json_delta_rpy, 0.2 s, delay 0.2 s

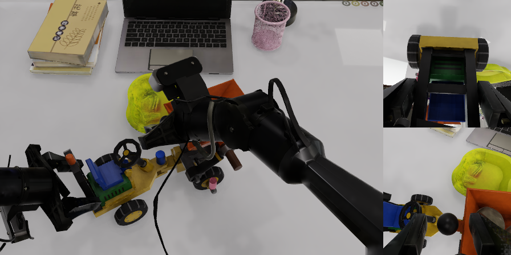R 379 -2 190, 48 49 -73, 57 -80 -17, 47. L 308 148 110, 36 -63 -69, 87 49 0, 66. Camera 6 -37 726, 56 -1 -83, -1 -100 0

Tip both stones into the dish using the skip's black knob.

{"right": {"position": {"x": -0.6, "y": 2.1, "z": 0.0}, "rotation": {"roll": -0.1, "pitch": -0.3, "yaw": 0.2}, "grip": 0.26}, "left": {"grip": 0.66}}
